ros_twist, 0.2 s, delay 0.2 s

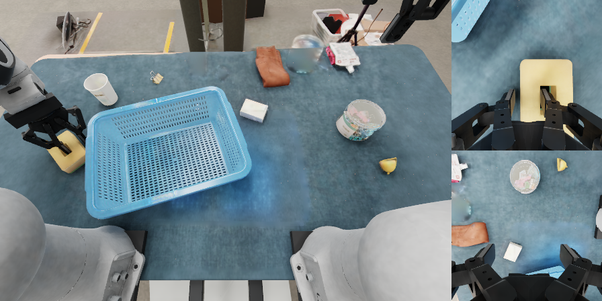R 336 -252 318, 2 -1 -100, -100 0 -2, 85. L 280 399 26, -26 -13 -96, -72 69 10, 35. Camera 22 -28 504, 44 2 -90, 1 -100 -2

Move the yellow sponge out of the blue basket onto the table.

right_twist: {linear: {x: 0.000, y: 0.000, z: 0.000}, angular: {x: 0.00, y: 0.00, z: 0.00}}
right_gripper: {position: 0.085}
left_twist: {linear: {x: -0.001, y: 0.001, z: 0.149}, angular: {x: 0.00, y: 0.00, z: 0.00}}
left_gripper: {position: 0.035}
